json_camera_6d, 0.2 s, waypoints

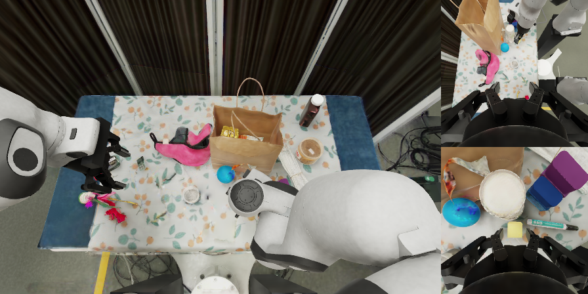R 87 191 839, 9 27 96, 83 51 -23, 55. L -237 54 603, 36 36 86, 1 92 -39, 70. Camera 883, -1 -39 -92
{"right": {"position": [0.087, 0.191, 0.839], "rotation": [0.547, -0.818, 0.178, 0.832, 0.507, -0.226], "gripper": 0.055}, "left": {"position": [-0.237, 0.054, 0.603], "rotation": [0.932, -0.153, -0.329, 0.011, 0.919, -0.395], "gripper": 0.070}}

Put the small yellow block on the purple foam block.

{"right": {"position": [0.084, 0.194, 0.848], "rotation": [0.548, -0.813, 0.196, 0.831, 0.505, -0.231], "gripper": 0.014}, "left": {"position": [-0.236, 0.054, 0.604], "rotation": [0.932, -0.153, -0.329, 0.011, 0.919, -0.394], "gripper": 0.070}}
